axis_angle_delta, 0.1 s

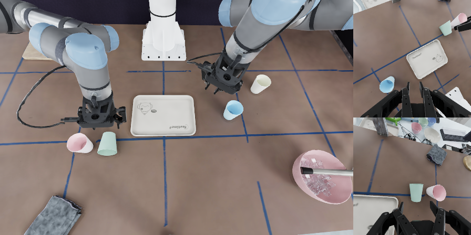R 592 -219 153, 23 -18 -96, 8 -98 20, 79. L 499 169 254, -8 -12 -99, -50 -85 14, 32. Camera 807 3 704, -40 7 -91, 6 100 5

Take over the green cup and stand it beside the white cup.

right position: 1.1 -0.2 -2.6; rotation: -0.48 0.76 -0.44 16.7; gripper: 8.8
left rotation: -0.73 -0.38 -0.57 0.1; gripper: 3.1
